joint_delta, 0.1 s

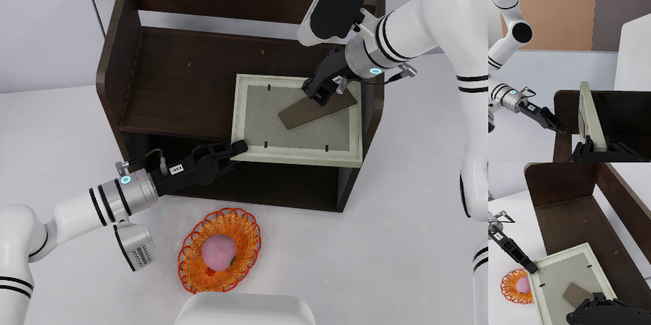R joints 69 90 -70 -66 -126 -109 146, 473 -124 345, 27 37 -89, 88 -48 7, 0. L joints -20 -114 91 66 63 63 6, 401 -18 291, 35 -94 0, -1 0 -100, 20. Camera -3 1 1094, 43 -3 -90, -6 -100 0

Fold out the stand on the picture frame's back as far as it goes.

L510510513518488489497480
